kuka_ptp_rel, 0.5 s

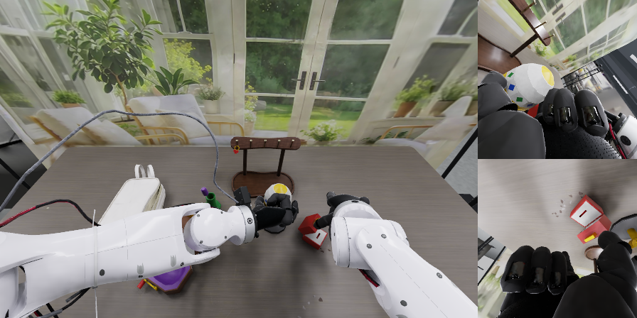R joints -84 -60 65 -105 -85 37 54, 470 -260 106, 13 16 -98, -77 64 0, 72, tips -46 -106 209, -31 -196 207, -10 -118 108, 4 -115 107, 15 -113 96. L joints 36 -69 4 -74 147 10 4, 522 -113 149, 94 -14 -30, -16 -99 -3, 69, tips -43 111 201, -25 194 196, -8 128 111, 4 125 96, 20 119 86. Camera 167 -8 616, 73 1 -68, 2 -100 0

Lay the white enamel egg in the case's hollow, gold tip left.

R: GRIP(73.0)
L: PTP_REL {A1 -1.26, A2 1.22, A3 -6.07, A4 -11.60, A5 -10.28, A6 -15.55, A7 -8.03}
L: GRIP(26.9)
